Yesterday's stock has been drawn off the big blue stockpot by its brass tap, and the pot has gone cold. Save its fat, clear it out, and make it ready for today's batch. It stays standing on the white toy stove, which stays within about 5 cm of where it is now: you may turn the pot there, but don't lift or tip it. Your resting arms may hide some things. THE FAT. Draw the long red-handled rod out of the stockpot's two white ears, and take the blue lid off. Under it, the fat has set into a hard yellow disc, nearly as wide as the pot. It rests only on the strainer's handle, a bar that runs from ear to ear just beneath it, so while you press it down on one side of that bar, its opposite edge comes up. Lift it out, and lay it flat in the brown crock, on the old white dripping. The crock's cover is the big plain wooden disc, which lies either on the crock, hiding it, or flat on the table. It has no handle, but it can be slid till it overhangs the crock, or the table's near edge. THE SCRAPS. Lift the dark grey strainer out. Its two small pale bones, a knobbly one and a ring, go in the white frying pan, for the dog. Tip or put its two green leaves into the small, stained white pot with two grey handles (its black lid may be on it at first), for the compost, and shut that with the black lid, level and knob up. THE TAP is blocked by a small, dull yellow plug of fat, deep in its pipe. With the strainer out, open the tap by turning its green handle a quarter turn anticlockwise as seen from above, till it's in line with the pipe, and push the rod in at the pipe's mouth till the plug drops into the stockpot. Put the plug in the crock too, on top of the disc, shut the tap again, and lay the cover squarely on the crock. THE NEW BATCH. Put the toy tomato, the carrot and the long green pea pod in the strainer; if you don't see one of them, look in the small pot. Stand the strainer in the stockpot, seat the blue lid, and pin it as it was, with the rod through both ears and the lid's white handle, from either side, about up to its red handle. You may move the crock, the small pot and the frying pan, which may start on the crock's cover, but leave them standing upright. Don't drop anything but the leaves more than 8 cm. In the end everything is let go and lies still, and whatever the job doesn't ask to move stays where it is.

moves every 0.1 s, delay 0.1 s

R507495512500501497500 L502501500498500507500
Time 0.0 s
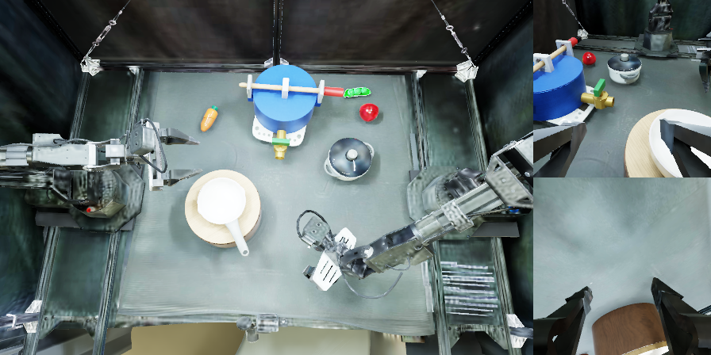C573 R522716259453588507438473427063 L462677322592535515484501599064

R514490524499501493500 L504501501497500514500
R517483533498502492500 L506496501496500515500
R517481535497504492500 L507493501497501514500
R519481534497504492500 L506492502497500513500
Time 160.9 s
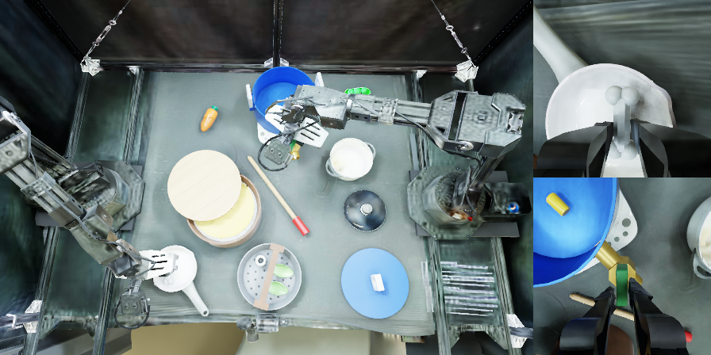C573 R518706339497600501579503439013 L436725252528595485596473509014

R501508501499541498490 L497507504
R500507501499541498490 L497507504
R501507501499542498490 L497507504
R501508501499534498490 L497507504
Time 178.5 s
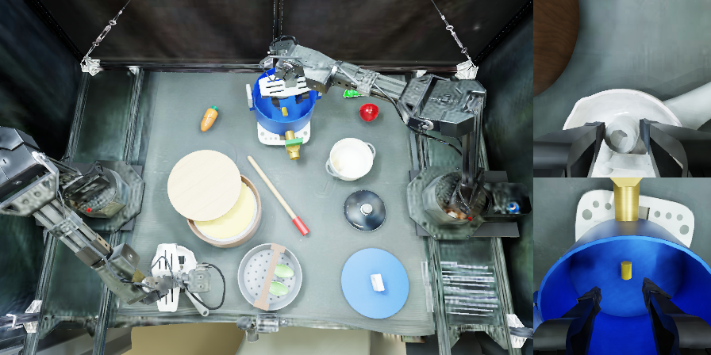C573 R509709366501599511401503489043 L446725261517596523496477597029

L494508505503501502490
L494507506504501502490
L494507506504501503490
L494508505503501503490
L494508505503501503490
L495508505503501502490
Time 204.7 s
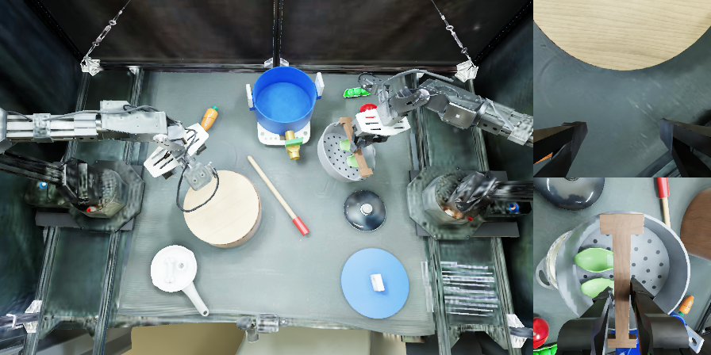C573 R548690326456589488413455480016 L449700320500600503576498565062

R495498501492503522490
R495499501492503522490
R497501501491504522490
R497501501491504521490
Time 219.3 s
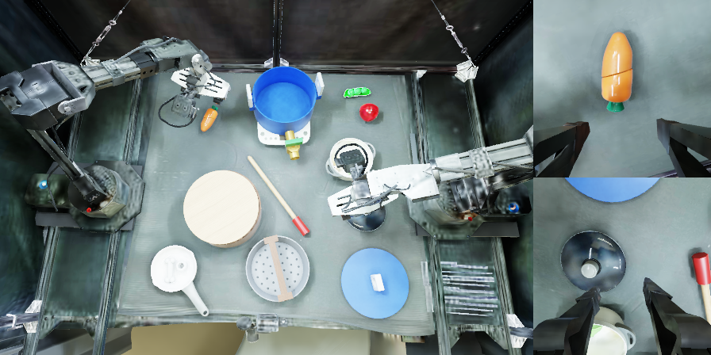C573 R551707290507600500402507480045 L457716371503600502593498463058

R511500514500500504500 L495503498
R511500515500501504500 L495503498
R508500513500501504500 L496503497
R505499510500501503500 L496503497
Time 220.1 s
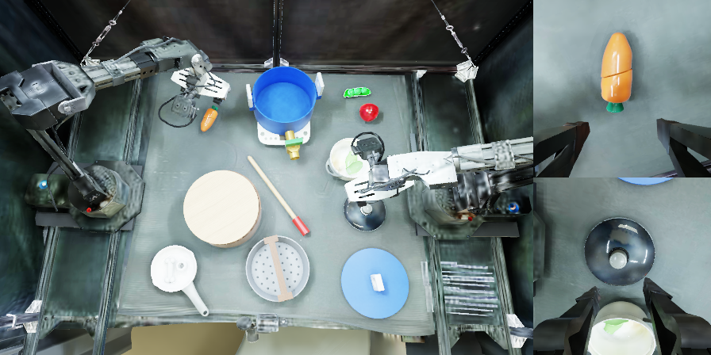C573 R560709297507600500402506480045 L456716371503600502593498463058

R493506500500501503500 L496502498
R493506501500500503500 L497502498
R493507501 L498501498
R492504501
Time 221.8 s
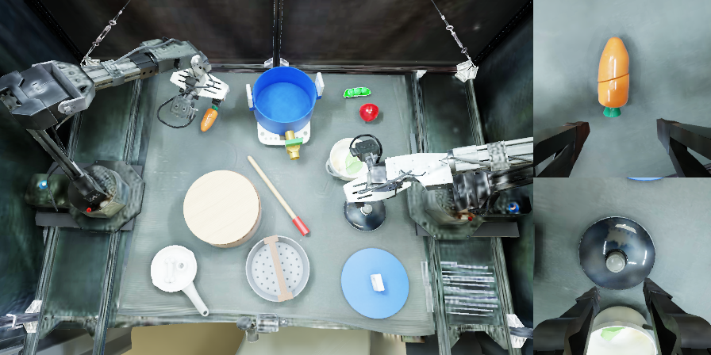C573 R560712297505600500402505480045 L455717370502600501593499463058

R497498500
R497498500
R498498500
R498498500
R498498500
R498499500
R498498500
R498498500
R498498500
R498498500
R498498500
R498499500
R507500494 L499502489
R516501489 L499503478
R516507489 L500508479
R511514492 L502513486
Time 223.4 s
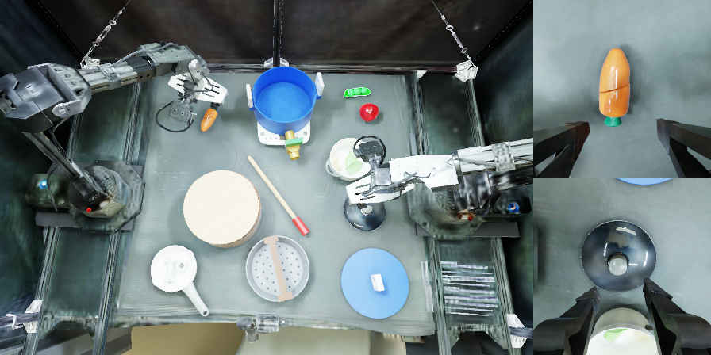C573 R562712296504600500402503482045 L455717366502600501593498463058

R506517497 L501518494
R504517498 L500522497
R504518499 L499527497
R504519499 L499529497
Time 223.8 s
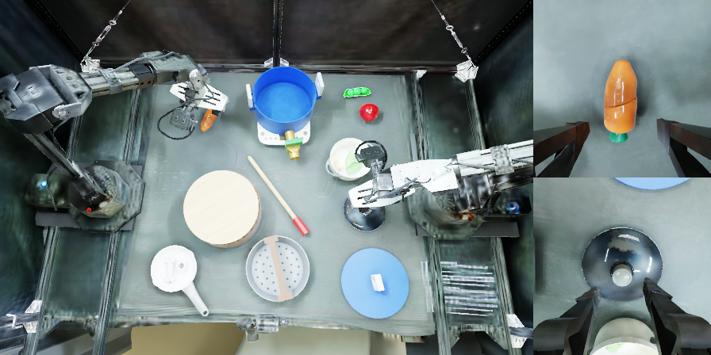C573 R563717295503600500402503481045 L455722365503600502593498463058

R504519499500500499486 L499525497
R504518499500500499486 L499521497
R504516499501500499492 L499515497
R503514499 L499510497
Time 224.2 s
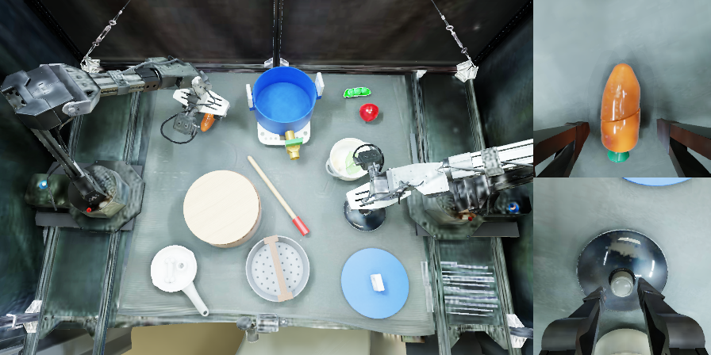C573 R563723295503600500402503482032 L455728365504600502593497463058

R504509498 L499508497499500502460
R504505498 L499507497499500502460
R505504498 L500505498499500501460
R505503498 L500504498499500501469
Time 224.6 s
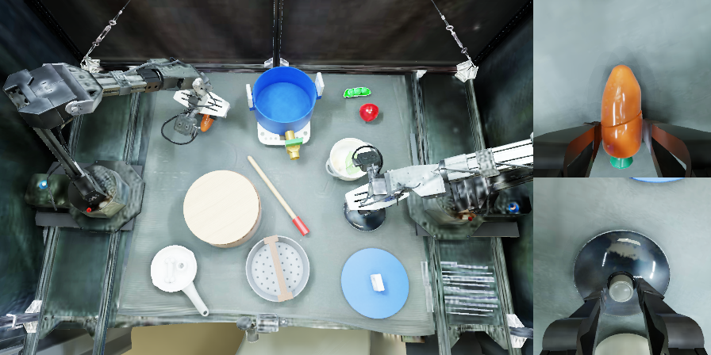C573 R563725295503600500402503482032 L455729364503600502593498463031

R505503498 L500504498499500501470
R505503498 L500504498499500501470
R505503498 L500504498
R505503498500499499468 L500504498
R503503499500499499468 L500504498
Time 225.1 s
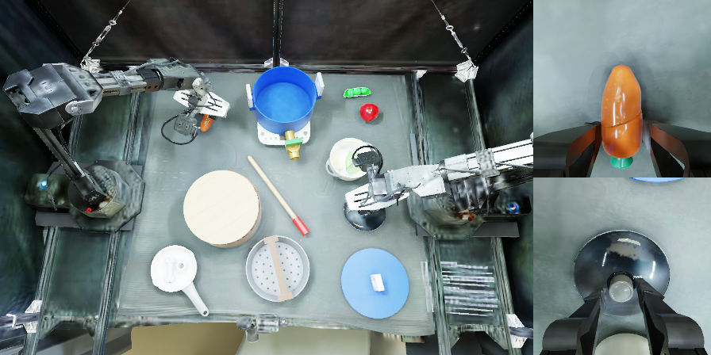C573 R563724295502600500402502482028 L455729364503600502593498463030

R504503499500499499476 L500504498
R504503499500499499476 L500504498
R504503499500499499476 L500504498
R504503499 L500504498
R504503499 L500503498
R504503499 L500504498
R504503499 L500503498
R504503499 L500503498
R504503499 L500504498
R504503499 L501489497
R504503499 L501474497
R504496499 L506466488501499499490
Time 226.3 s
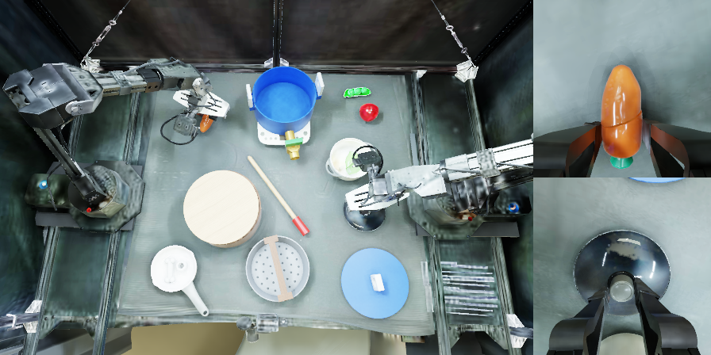C573 R563724295502600500402502482024 L454728363501600501593499463030

R504489499 L512463481503497497490
R504484499 L515465474503496497490
R500469498 L517463464503495498490
R498456498 L517461456503494498490
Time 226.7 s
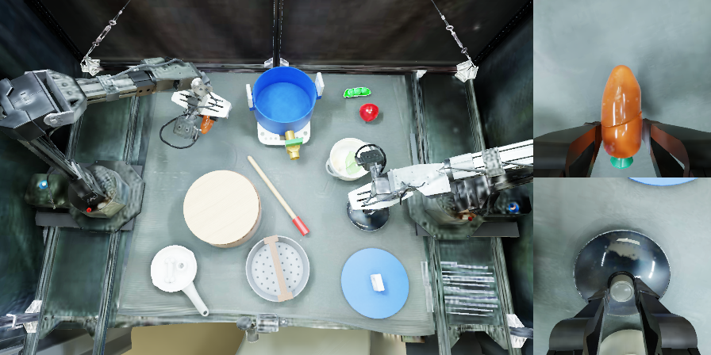C573 R565721295504600501402504482024 L458717356503600503595498468030

R497445501 L519460450504493498490
R497439503 L520460448504493497490
R494451513 L520467454503494497490
R492465523 L519473461502496496490
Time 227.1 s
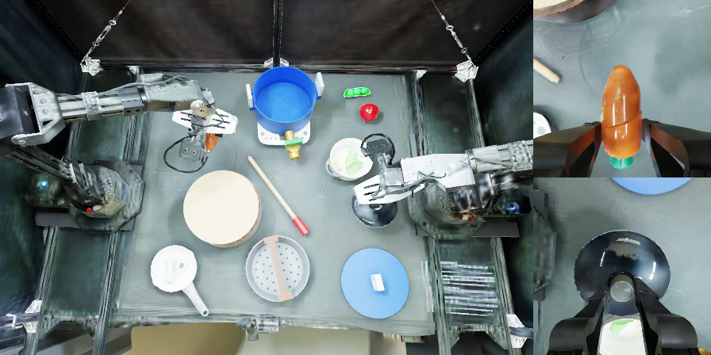C573 R564704295504600500402504480024 L464705339503600507598498478030

R490474530 L517479465502496496490
R492482522 L513484476502497497490
R492490524 L514487475501497496490
R490496530 L516490471501496496490
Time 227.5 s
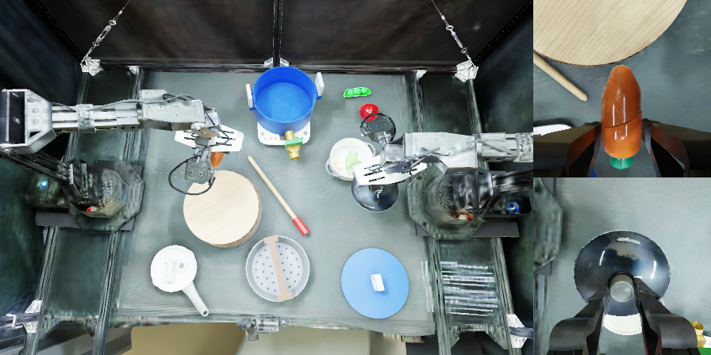C573 R562696304504600500402504480024 L468699327505599509598496483030

R488498538 L519489464501495495490
R490498528 L515491472500498496490
R490501527 L515494472500498496490
R488505529 L516496470500495496490
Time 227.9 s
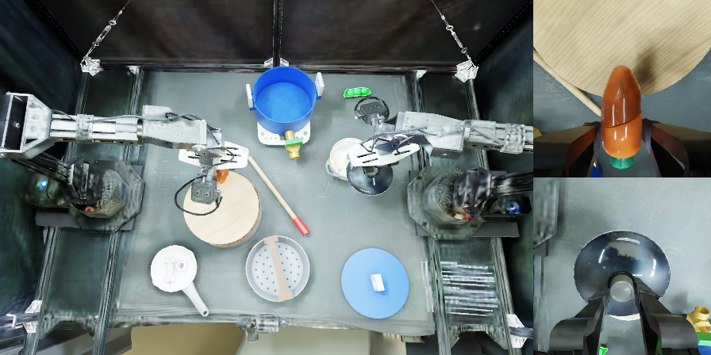C573 R559696314505600500402505481024 L473697316508599510599493488030

R487508536 L519498462500495495490
R490504527 L516498471500498496490
R492506520 L516498472500498496490
R492510516 L518498469499496496490
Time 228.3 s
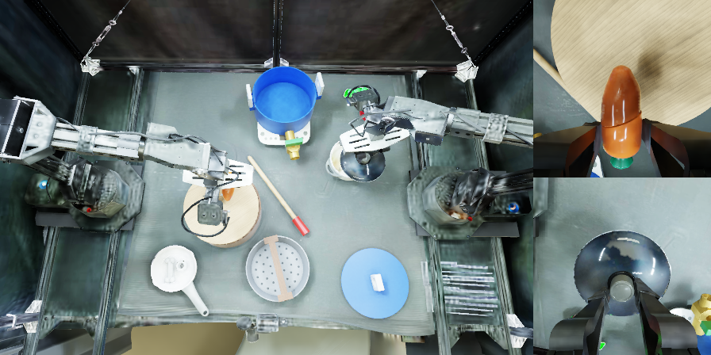C573 R557699323505600499402505481024 L477697305511599510599489494030

R492514518 L520498461499496496490
R494510514 L516498470499498497490
R497508508 L516497471500497496490
R498509503 L518497468500495496490
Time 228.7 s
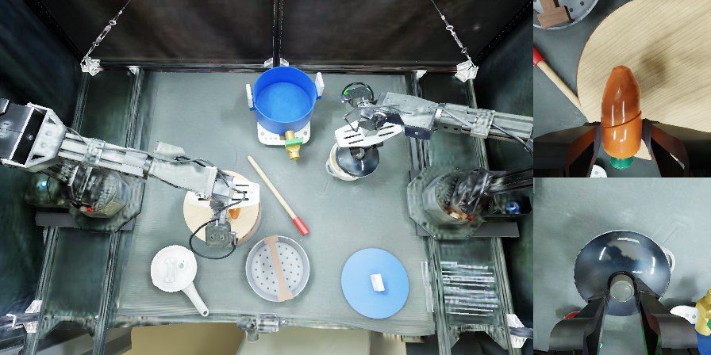C573 R555704328504600500402504481024 L481697294514599510599486499030

R500511502 L519497460499496495490
R501508501 L515498469499498496490
R501504501 L515497471500498496490
L518497468500496496490
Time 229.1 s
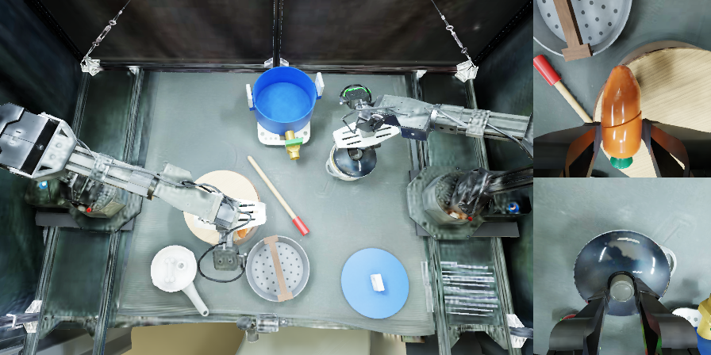C573 R554707328503600500402503481024 L485697283517598510598483504030

L520497460499496495490
L514497469499498496490
L515497470499497496490
L518497467499495495490
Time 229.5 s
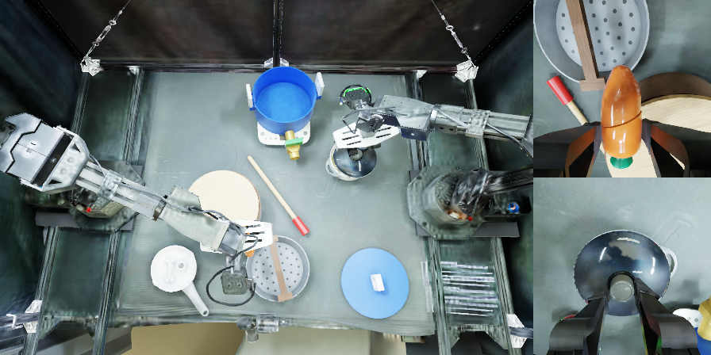C573 R554707328503600500402503481024 L490697273519598511598480509030

L519498461499495495490
L514497469499497496490
L512505476499497496490
L512510481498496495490
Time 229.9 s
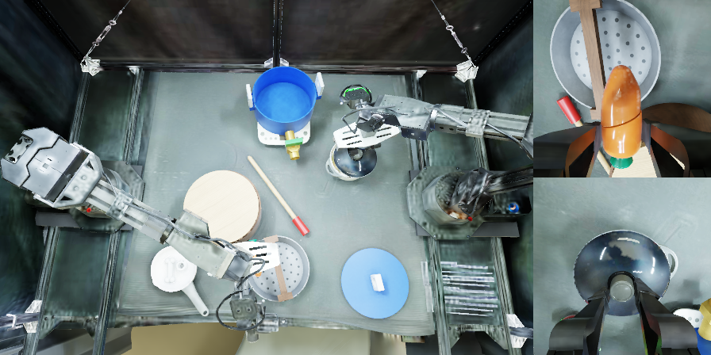C573 R554707328503600500402503481024 L494698262522597511596477515030

L513512482498496495490
L511509482498497495490
L509506485498498496490
L508504490498498496490
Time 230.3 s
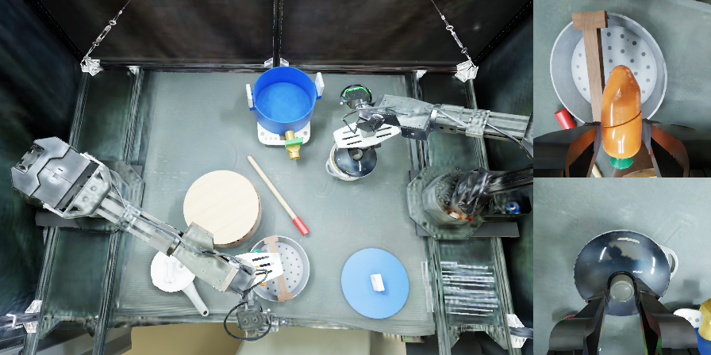C573 R555707328503600500402503481024 L496704257524596511595474520030

L506504495498499496490
L505504497498499497490
L503506498
L502507499499499498490
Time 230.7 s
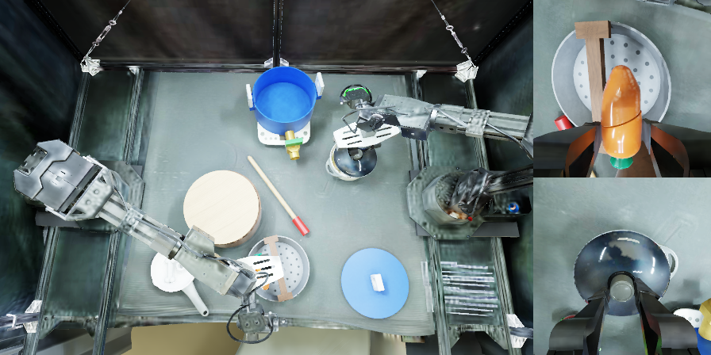C573 R555707328503600500402503481024 L497706255526596510594472522030

L502508500
L502506499
L502502499
L502500499
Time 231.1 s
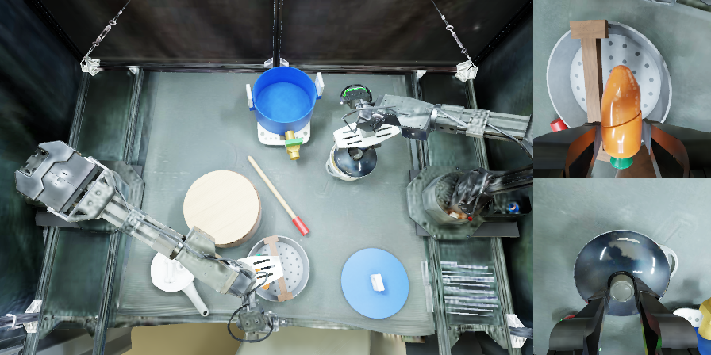C573 R555707328503600500402503481024 L497708255527596510593472522030

L502499499
L502499499
L502499499
L502499499
L501499499
L501499499
L501499499
L501498499
hold
hold
L501498499
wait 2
L501498499
hold
L501499500
R498502501 L501511500
R497505502 L501522500
R496508502 L500530500
